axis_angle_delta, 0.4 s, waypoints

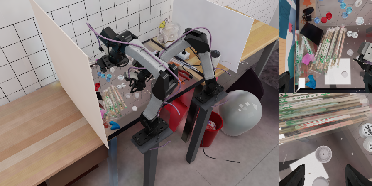R 298 138 65, 29 53 -80, 88 -47 0, 48. L 276 276 321, 50 1 -87, -1 -100 -1, 90. Camera -520 706 1072, 55 -42 -73, -61 -79 0

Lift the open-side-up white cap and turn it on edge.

right position: 0.5 1.6 -4.7; rotation: -0.78 0.62 0.09 0.2; gripper: 4.7
left position: 0.0 0.0 0.0
